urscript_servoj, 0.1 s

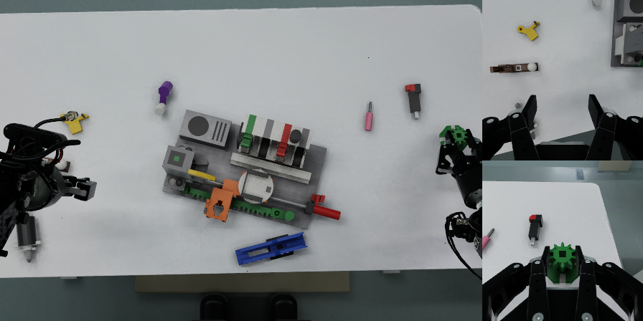R joints 54 -46 -29 63 115 32 -1, 478 -425 69, 86 4 -51, 5 -100 0, 37. L joints -125 52 63 -95 48 -36 1, 374 337 202, 25 -6 -97, -26 -97 0, 67. Camera 186 27 1243, 21 0 -98, -1 -100 0
servoj([0.9451, -0.8000, -0.5084, 1.0911, 2.0110, 0.5622, -0.0223]) # right
rq_move(148) # right
servoj([-2.1785, 0.9002, 1.1059, -1.6580, 0.8341, -0.6279, 0.0144]) # left
rq_move(60) # left

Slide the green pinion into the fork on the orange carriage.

servoj([0.9682, -0.8258, -0.5134, 1.1200, 2.0044, 0.5605, -0.0146]) # right
rq_move(255) # right
rq_move(59) # left
